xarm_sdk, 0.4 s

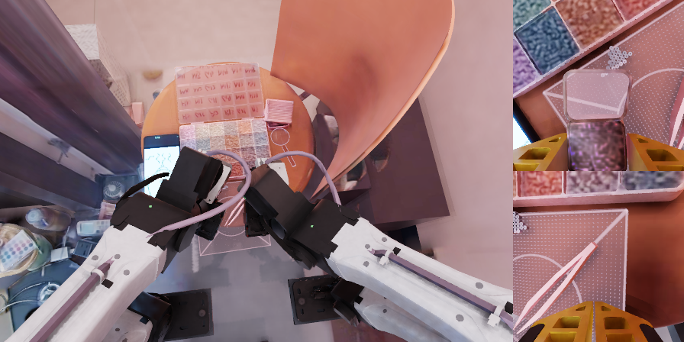R 178 -28 18, 34 25 -90, 6 -97 -25, 0. L 191 76 30, 28 -14 -95, -49 -87 -2, 35. Camera 62 16 625, 31 -8 -95, -11 -99 5
right.set_servo_cartesian([177.6, -28.4, 18.3, -164.5, -20.1, -2.1])
right.set_gripper_position(0)
left.set_servo_cartesian([191.0, 75.8, 29.8, -178.8, -17.9, -29.9])
left.set_gripper_position(320)

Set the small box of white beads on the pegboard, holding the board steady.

right.set_servo_cartesian([176.2, -32.2, 13.5, -165.7, -19.3, -2.4])
left.set_servo_cartesian([193.4, 70.9, 32.5, -179.8, -19.5, -30.1])
left.set_gripper_position(219)
